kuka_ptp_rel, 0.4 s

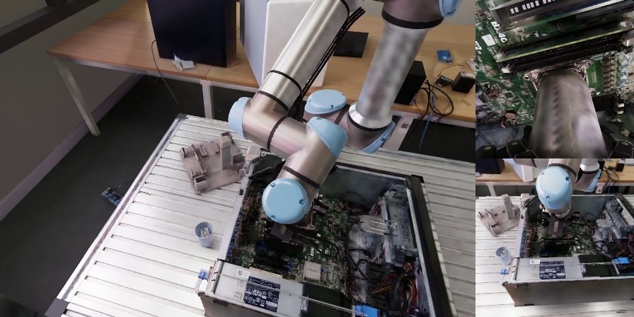R joints 66 -83 116 -84 -95 174, 311 -23 108, -62 16 -77, -26 -97 0, 75. Camera 766 -83 725, -66 -18 -73, -26 97 0

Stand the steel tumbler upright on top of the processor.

PTP_REL {A1 0.02, A2 -0.18, A3 -0.13, A4 0.41, A5 -0.05, A6 0.01}
GRIP(87.6)
